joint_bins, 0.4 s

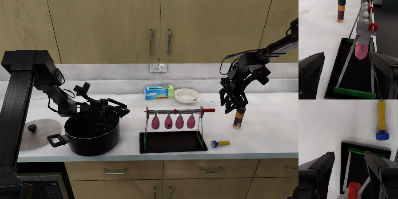R joints 2 20 12 -5 39 88, 481 -298 190, 31 -6 -95, -95 -10 -31, 39. L joints 6 54 -7 -91 87 132, 505 129 176, 13 -99 -3, -98 -14 12, 58. Camera -189 44 591, 88 -3 -47, -3 -100 0

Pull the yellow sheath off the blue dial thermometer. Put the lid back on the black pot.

116 170 89 149 151 101 152 144 114 133 146 109 99 222
